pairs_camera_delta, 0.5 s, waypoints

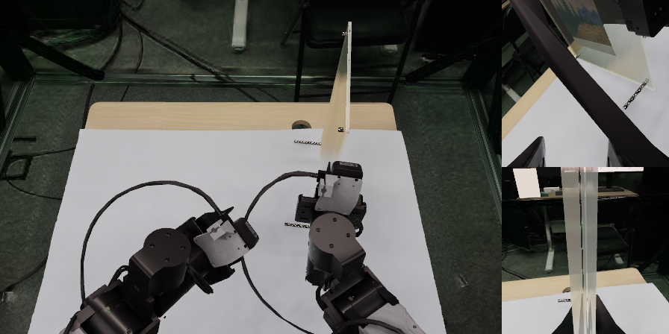R 134 6 700, 15 -80 58, 99 13 -8, 5. L -27 92 683, 58 -44 69, 60 80 1, 41. Camera 849, -1 -50 -86

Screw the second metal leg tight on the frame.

R: position x=+15 y=+18 z=+18 rotation rx=-0.4 ry=+16.7 rz=+4.6 grip=-5 | L: position x=-28 y=-7 z=+11 rotation rx=-7.7 ry=+9.0 rz=-19.7 grip=-1
